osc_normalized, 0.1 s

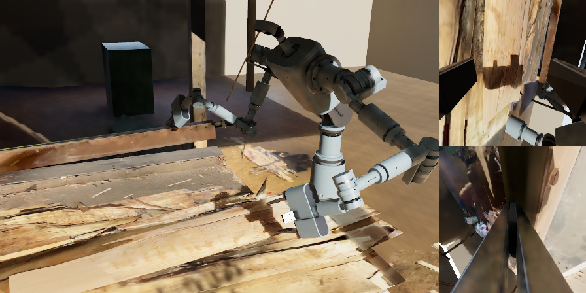R 474 -567 204, 33 -63 -70, 6 75 -66, 0. L 408 586 222, 27 -82 -50, 16 -47 87, 88. Camera 1007 1670 906, -33 -88 -34, -94 35 0

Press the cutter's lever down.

[-0.006, 0.010, 0.027, 0.000, 0.000, 0.000, 0.66, 0.000, 0.000, 0.000, 0.000, 0.000, 0.000, -1.00]
